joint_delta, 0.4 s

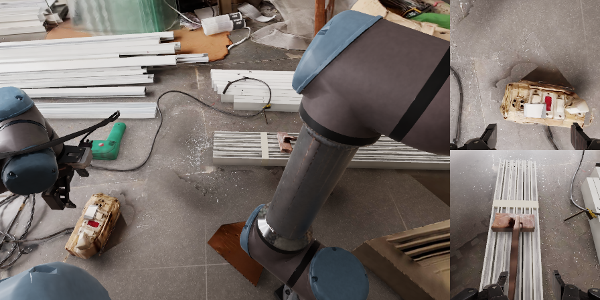R joints 17 -78 108 -104 -67 -311, 357 -624 138, 29 36 -89, 82 -57 3, 56. L joints -91 -99 -106 -65 90 -53, 519 114 163, 0 -1 -100, -80 60 0, 87. Camera 5 0 819, 51 -33 -79, -55 -84 0

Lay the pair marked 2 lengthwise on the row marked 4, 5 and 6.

R484643388290446522499
